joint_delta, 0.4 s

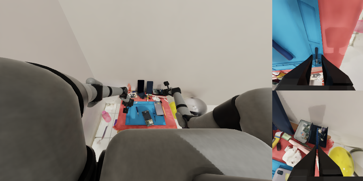R joints -9 2 10 -78 -20 39 -33, 648 -245 57, 64 18 -75, 27 -96 -1, 5. L joints -51 17 -82 -51 -81 -38 -21, 500 133 17, 14 -1 -99, 17 98 1, 26. Torso joints 263. Base. Camera 64 61 674, 71 0 -71, 0 -100 0

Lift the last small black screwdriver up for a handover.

R500500500500500500500495 L500500500500499500501487 B500500500
